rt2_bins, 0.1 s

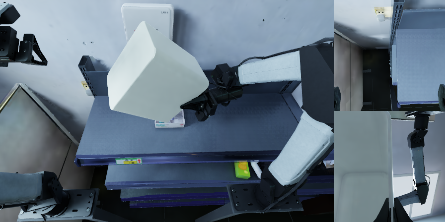R 250 -71 157, -25 96 -10, -97 -26 -5, 4. L 277 352 311, 48 -2 -88, -1 -100 2, 98. Camera -83 2 564, 61 -3 -79, -3 -100 1

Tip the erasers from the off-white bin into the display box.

0 128 128 128 128 128 128 255 128 128 128 128 128 128 0
